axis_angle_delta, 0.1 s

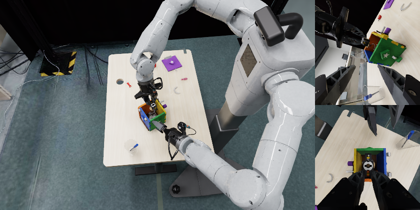R 419 -77 167, -12 22 -97, 90 44 -1, 16. L 398 55 160, 60 -72 -34, -47 2 -88, 59. Camera 428 470 1071, -4 -50 -86, -100 9 0

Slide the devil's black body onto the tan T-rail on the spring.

right position: 0.3 0.3 0.0; rotation: 0.00 0.69 0.73 0.2; gripper: 0.0
left position: 0.0 0.0 0.0; rotation: 0.90 0.41 -0.13 0.1; gripper: 6.0
